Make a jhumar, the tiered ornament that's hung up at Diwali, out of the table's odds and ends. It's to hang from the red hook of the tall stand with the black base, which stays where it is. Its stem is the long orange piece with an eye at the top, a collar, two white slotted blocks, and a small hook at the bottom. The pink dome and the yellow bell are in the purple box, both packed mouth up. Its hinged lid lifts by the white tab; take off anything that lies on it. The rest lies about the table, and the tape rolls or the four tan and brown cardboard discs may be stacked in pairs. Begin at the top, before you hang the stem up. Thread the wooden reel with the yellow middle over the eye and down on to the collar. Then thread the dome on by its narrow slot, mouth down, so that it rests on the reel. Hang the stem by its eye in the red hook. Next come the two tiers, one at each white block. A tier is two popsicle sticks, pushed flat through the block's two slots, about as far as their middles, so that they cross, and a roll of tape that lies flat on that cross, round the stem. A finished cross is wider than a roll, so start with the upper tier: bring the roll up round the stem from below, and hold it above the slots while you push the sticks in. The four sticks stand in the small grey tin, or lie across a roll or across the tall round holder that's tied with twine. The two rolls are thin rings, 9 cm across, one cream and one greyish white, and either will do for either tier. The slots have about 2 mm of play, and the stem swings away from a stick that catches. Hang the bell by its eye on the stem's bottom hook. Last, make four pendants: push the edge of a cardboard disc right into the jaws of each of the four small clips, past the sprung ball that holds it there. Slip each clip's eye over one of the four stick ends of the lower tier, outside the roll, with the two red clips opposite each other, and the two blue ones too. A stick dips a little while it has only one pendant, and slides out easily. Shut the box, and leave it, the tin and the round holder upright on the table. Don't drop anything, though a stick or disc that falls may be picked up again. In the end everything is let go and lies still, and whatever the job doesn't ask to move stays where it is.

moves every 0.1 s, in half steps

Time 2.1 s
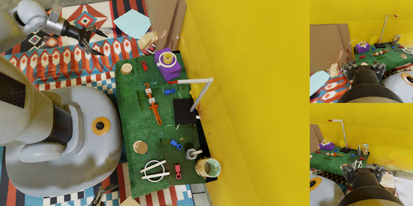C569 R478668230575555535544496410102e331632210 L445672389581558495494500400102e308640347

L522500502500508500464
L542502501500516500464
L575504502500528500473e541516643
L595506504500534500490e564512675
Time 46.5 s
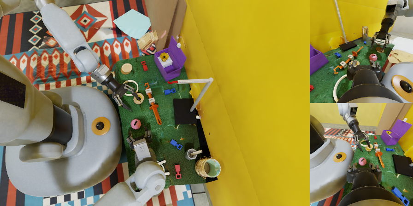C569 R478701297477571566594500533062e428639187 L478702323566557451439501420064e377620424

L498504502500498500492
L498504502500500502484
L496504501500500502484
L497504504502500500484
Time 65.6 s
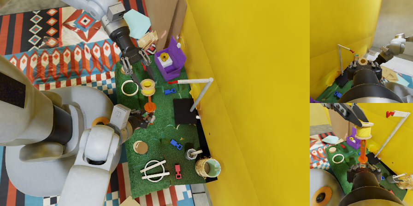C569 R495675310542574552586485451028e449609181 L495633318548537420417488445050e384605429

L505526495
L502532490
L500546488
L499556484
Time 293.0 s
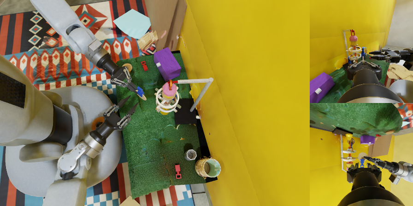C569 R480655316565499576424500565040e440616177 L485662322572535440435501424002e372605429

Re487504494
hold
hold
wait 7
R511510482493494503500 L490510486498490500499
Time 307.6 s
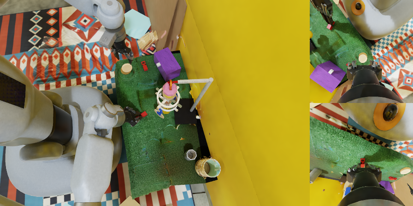C569 R484709314541587528443500583019e453632203 L461694382501600500410501543070e386601430

hold
hold
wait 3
R500500500500500500518
R500500500500500500518
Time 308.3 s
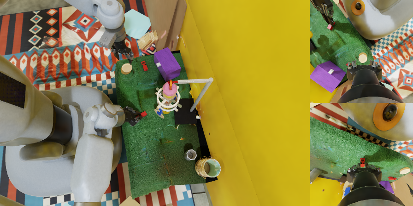C569 R483709315541587528443500582027e453632204 L461694382501600500410501543070e386601430

R500500500500500500514
hold
hold
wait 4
L500526502
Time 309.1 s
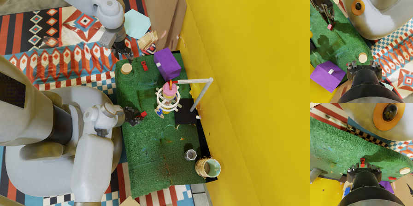C569 R483709315541587528443500582035e453632204 L462695382501600500410501543070e386601430

L500548502
L494544501
L494534499
L498532500
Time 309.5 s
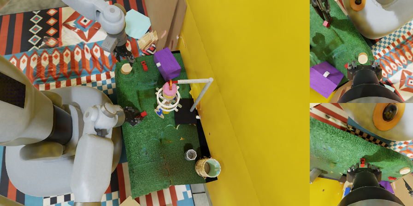C569 R483709315541587528443500582035e453632204 L461703383501600500410501543070e387603429

L496532499
L498528500
L500518500e512494500
L498514500e512492500
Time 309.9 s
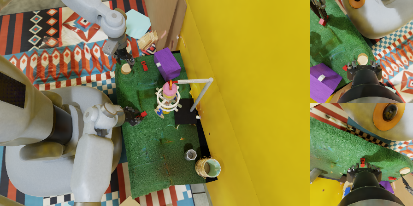C569 R483709315541587528443500582035e453632204 L461707383501600499410501543070e388603429

Re508490499 L500512500
Re508490499 L500514500
L502508498
L500510500
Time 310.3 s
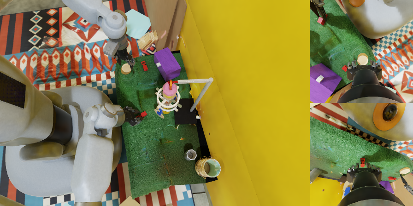C569 R483709315541587528443500582035e454631204 L461709383501600500410501543070e388603429

L500512498
L498514500
L498508498
L498504500
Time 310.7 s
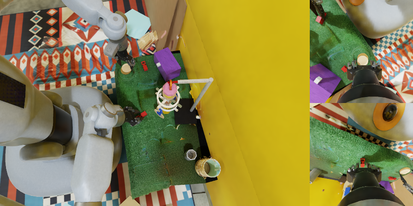C569 R483709315541587528443500582035e454631204 L461711383501600500410501543070e389604429

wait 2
L500504498
L500506498
L500504498
hold
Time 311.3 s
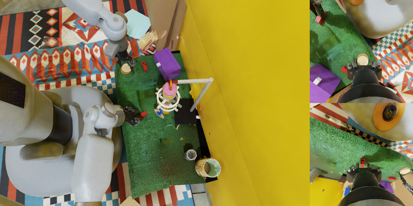C569 R483709315541587528443500582035e454631204 L461711383501600500410501543071e389604428

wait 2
L500504500
L500506500
L500506500
L500506500
L500506500
L500504500
L500504502
L500506502
L500506500
L500504500
L500504502
L498504502
L498504502
L500504500
L500504500
L500502502
L500498502
L498496500
L498492500
L500494500
L500496502
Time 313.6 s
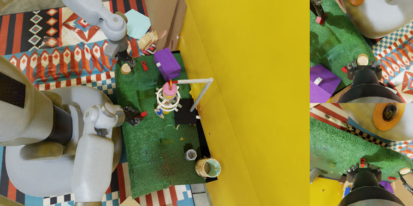C569 R483709315541587528443500582035e454631204 L461711382501600500410501543072e389604428

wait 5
L502498500500500500492
L502498500500500500492
L502498500500500500484
L500500500500500500484
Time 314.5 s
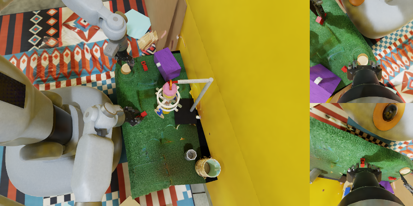C569 R483709315541587528443500582035e454631204 L461711383500600500410500543061e389604429

L500500500500500500485
L500500500500500500491
L500500500500500500492
L500500500500500500492
L500500500500500500492
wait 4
R493484495
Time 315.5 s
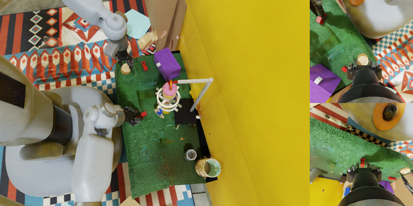C569 R483709314541587528443500582035e454631203 L461711383500600500410501543057e389604429

R484466489
R482454487
R482452487
R491470492
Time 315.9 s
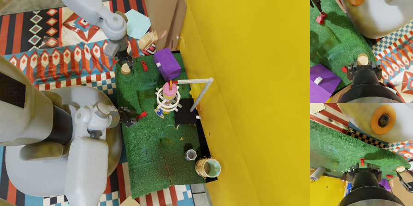C569 R479702312541587528443500582035e454629201 L461711383500600500410501543057e389604429

R498486500
hold
hold
hold
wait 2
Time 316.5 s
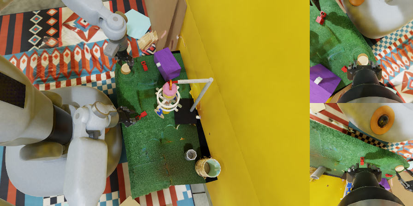C569 R479701312541587528443500582035e453628199 L461711383500600500410501543057e389604429

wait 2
R501490484509508508500 L500488500
R501478470516518515500 L500474500
R505460446527532523500 L505450493499502496490
R503448436537540531500 L507436485497502491490
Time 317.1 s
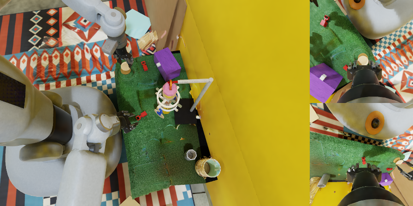C569 R478695305533587536459479589035e447623188 L461704382502600499410502544057e387601429

R509444424537544533500 L518438450490508476490
R510446429535544532500 L528450417484514461490
R510450441537544531500 L525456401481516456490
R509454447537544531500 L519458398481516456490
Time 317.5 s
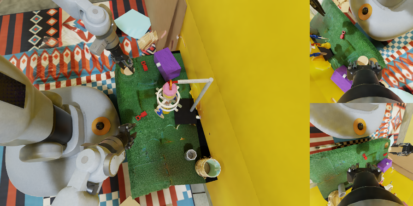C569 R479684293525582551497448585035e431609170 L468693366530595487419532549057e378597431

R504460450535542532500 L519460400481516456490
R506462452535542532500 L517462397481518458490
R505466456535544532500 L515464401481516458490
R507470459533544532500 L515464401481514458490
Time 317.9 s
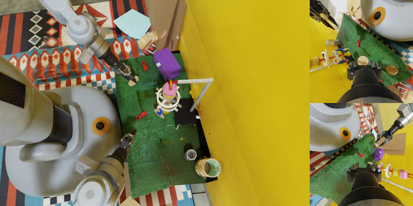C569 R479675285524572566536431562035e418594161 L475683346557576470442564551057e373597431

R504472464533542534500 L513466401481516458490e493530495
R503474468535544534500 L515466399481516458490e501544492
R503476472535544534500 L518466402480514460490
R496482473535542534500 L520466402481516458490
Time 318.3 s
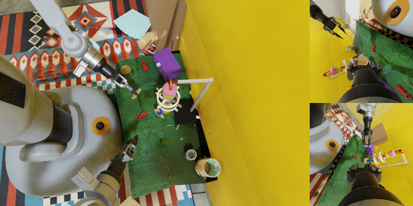C569 R480667281530558575569432526035e410583158 L481673325574548453473585545057e375606429

R495482481535542534500 L520470406481516458490
R492486487534542536500 L520472406480514460490
R491484494535540534500 L522472406481514458490
R490486496535540534500 L524472407481514458490e530596452
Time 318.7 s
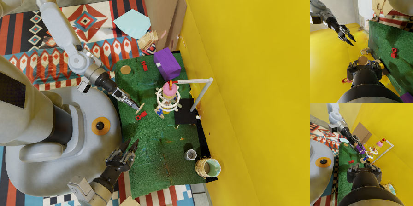C569 R480662279541546579585451484035e407578157 L485664305578514439508594533057e382620424

R488490508536542537500 L520484430487510469490e520582455
R487494518536542537500 L518488450489506478490
R483494528537540535500 L510494475494504487490
R485494532539540535500 L503504494
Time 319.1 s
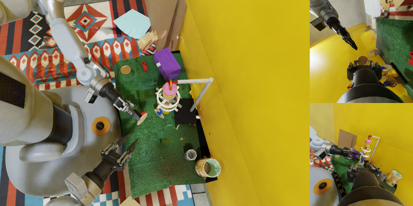C569 R480659282556536575583482447035e408580157 L488662296576499435523594526057e385631417

R485498528530530529500 L502504502
R484500522521520522500
R492500511512512510500
R493502507504504503500
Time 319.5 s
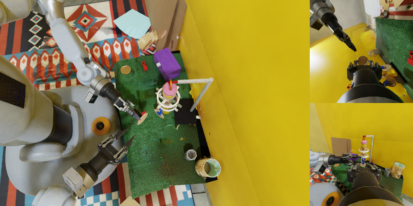C569 R479658285561534571576500435035e410585158 L488662296576499435523594526057e385631417

R496504501
R496504499
R498504500
R498504500
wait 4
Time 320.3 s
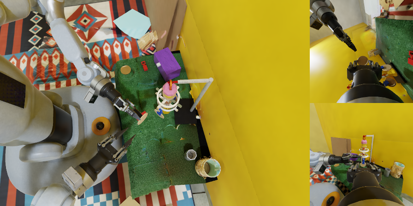C569 R478658285561534571576500435035e411586158 L488662296576499435523594526057e385631417

R511508516500500500485
R523514534500500500485
R522504526500502498489
R521500520
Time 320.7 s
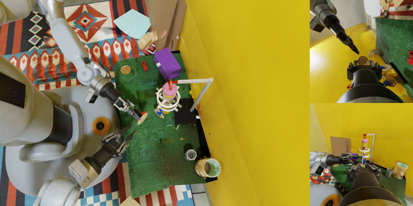C569 R481661290562534571576499434021e414593159 L488662296576499435523594526057e385631417

R521506522
R517502517
R518502513
R518504511
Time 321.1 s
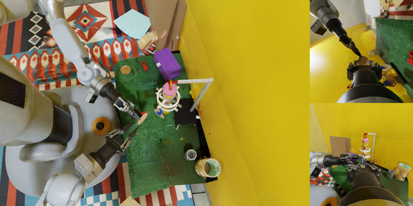C569 R484662294562534571576499435021e417598161 L488662296576499435523594526057e385631417

R518502513
R513500506
R511500506
R511502506
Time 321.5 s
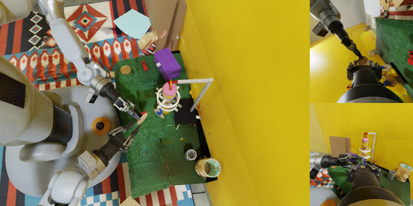C569 R485663296562534571576499435021e418601162 L488662296576499435523594526057e385631417

R513502508
R513502508
R513502508
R510500504
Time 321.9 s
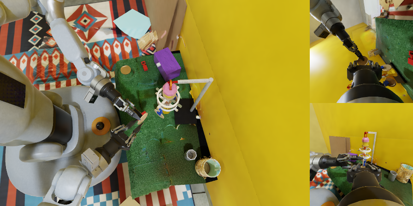C569 R487664297562534571576499435021e419603163 L488662296576499435523594526057e385631417

R506498499
R504496499
R504496499
R504496499
R504498499
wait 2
R502498498500500500480
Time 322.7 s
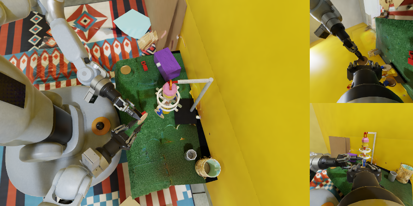C569 R487664297562534571575499434016e420604163 L488662296576499435523594526057e385631417

R500500498500500500480
R500500500500500500489
hold
hold
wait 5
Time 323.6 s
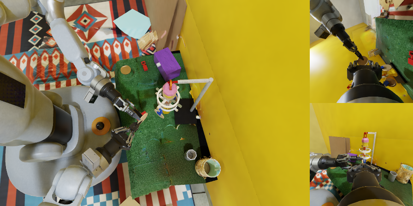C569 R487664297562534571575499434002e420604163 L488662296576499435523594526057e385631417

L500500500500500500514
L500500500500500500514
L498500500500500500511
L498500500500500500505
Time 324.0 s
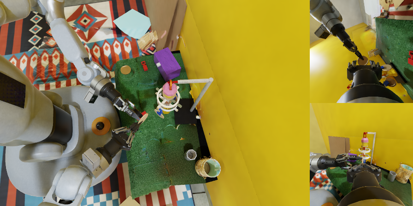C569 R488664297562534570575499434002e420604163 L488662296576499435523594526067e385631417

hold
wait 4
L490500509
L481500517
L469506541500496510500
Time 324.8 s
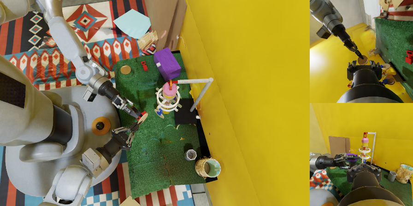C569 R488664297562534571575499434002e420604163 L486662299577500436522594526067e383628419

L462512559499492518500
L478522582496482536500
L498532597493474554500
L504526600493474556500e451438526
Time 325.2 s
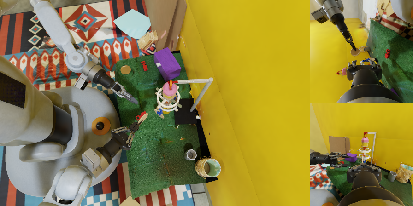C569 R488664297562534571575499434002e420604163 L482670318582524448487596524067e373616426

L504524596493474554500e458442519
L506524598495472554500
L508522599495472554500
L511520601495472554500
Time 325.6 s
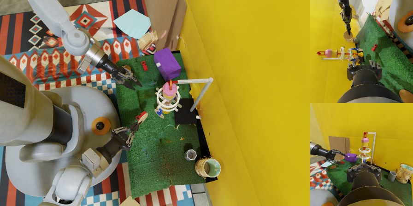C569 R488664297562534571575499434002e420604163 L482678339573557462443581512068e368605429

L513522604495472554500
L518522609495472552500
L520524611495472552500
L522526613497470552500e534530493
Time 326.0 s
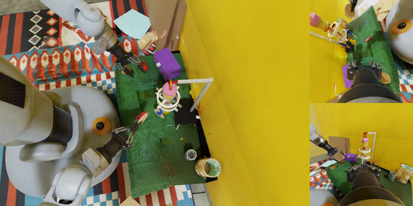C569 R488664297562534571575499434002e420604163 L482686360549583472413549495068e372603430

L522526611497468554500e550544490
L522528609493468554500
L522528613493468554500
L519524594497474544500
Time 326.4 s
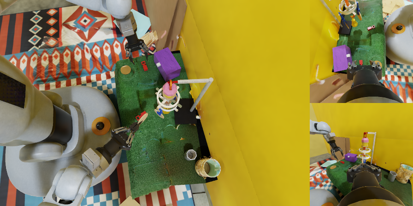C569 R488664297562534571575499434002e420604163 L483692381517595476404511475068e384610427

L517518570497480532500
L509510534497490516500
L508504515
hold
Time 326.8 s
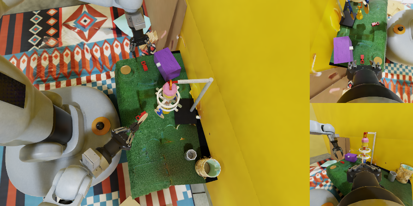C569 R488664297562534571575499434002e420604163 L485694387509597476405501468068e390612426

hold
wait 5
L503524494500500500492
L506544491500500500492
L500544490500500502484
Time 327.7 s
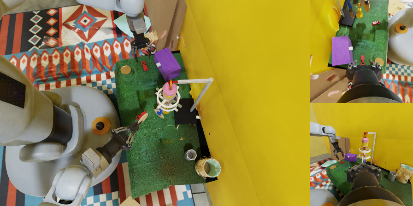C569 R488664297562534571575499434002e420604163 L486699386509597475405501469062e391614425

L499536494500498502484
L503530496500498500484
L501528496500500500489
L500522498500500500493e506496501
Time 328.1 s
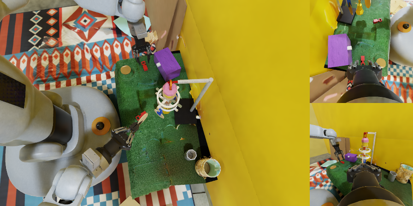C569 R488664297562534571575499434002e420604163 L486704385509596475405500468046e392616424

L500518498e506492501
L500512500
L500512500
L502512498
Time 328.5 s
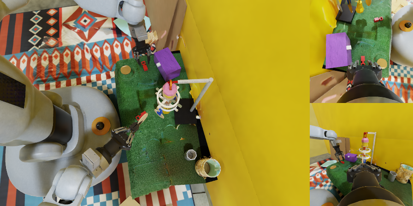C569 R488664297562534571575499434002e420604163 L486707385509597476405501468045e393616424

L501514496
L501512496
L498508498
hold
